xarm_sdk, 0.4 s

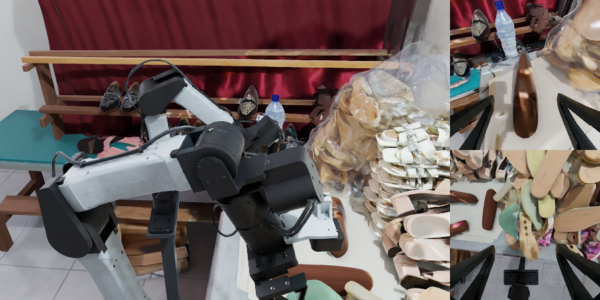R 269 -268 305, 45 2 -89, 0 -100 -3, 98. L 329 397 116, 38 77 -51, 89 -45 -1, 98. Camera 159 -651 763, 2 85 -52, 100 -3 0
right.set_servo_cartesian([269.3, -268.1, 304.7, -178.3, -26.8, -0.6])
right.set_gripper_position(850)
left.set_servo_cartesian([329.1, 396.9, 116.1, -178.9, -59.0, 62.1])
left.set_gripper_position(850)

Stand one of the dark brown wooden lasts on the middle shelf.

left.set_servo_cartesian([345.0, 432.9, 69.0, -177.5, -58.6, 61.6])
